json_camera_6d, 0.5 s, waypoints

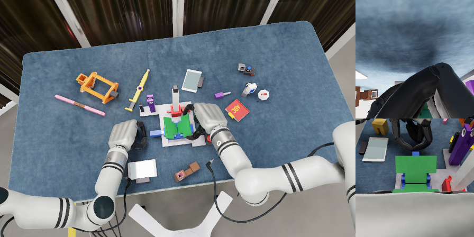R 31 24 733, -76 33 57, -13 -92 36, 71, tips -23 85 123, -35 143 137, -30 86 77, -42 86 60, -61 81 54. L -108 64 776, 70 16 70, -12 -93 34, 0, tips 6 96 101, 31 104 134, 31 83 84, 45 84 67, 61 81 58. Camera 760, 0 -36 -93
{"right": {"position": [0.031, 0.024, 0.733], "rotation": [-0.643, -0.200, -0.739, -0.127, -0.924, 0.360], "gripper": 0.071, "thumb": [-0.023, 0.085, 0.123], "index": [-0.035, 0.143, 0.137], "middle": [-0.030, 0.086, 0.077], "ring": [-0.042, 0.086, 0.060], "little": [-0.061, 0.081, 0.054]}, "left": {"position": [-0.108, 0.064, 0.776], "rotation": [-0.704, 0.324, 0.632, -0.125, -0.932, 0.339], "gripper": 0.000, "thumb": [0.006, 0.096, 0.101], "index": [0.031, 0.104, 0.134], "middle": [0.031, 0.083, 0.084], "ring": [0.045, 0.084, 0.067], "little": [0.061, 0.081, 0.058]}}

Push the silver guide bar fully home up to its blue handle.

{"right": {"position": [0.032, 0.023, 0.733], "rotation": [-0.643, -0.201, -0.739, -0.124, -0.925, 0.359], "gripper": 0.025, "thumb": [-0.023, 0.084, 0.124], "index": [-0.035, 0.142, 0.137], "middle": [-0.030, 0.086, 0.077], "ring": [-0.042, 0.086, 0.060], "little": [-0.061, 0.081, 0.054]}, "left": {"position": [-0.100, 0.063, 0.775], "rotation": [-0.703, 0.324, 0.633, -0.124, -0.932, 0.340], "gripper": 0.000, "thumb": [0.006, 0.096, 0.101], "index": [0.031, 0.103, 0.134], "middle": [0.031, 0.083, 0.084], "ring": [0.045, 0.084, 0.067], "little": [0.061, 0.081, 0.058]}}
